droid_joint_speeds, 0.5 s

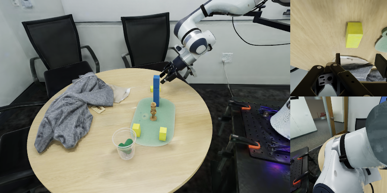R joints -83 60 56 -119 72 182 -147, 559 -256 81, 67 23 -71, -32 95 1, 61. Camera 405 574 651, 23 -73 -64, -96 -27 -3

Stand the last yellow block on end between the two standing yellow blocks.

[0.15, 0.26, -0.11, 0.27, 0.20, 0.01, -0.33, 0.32]
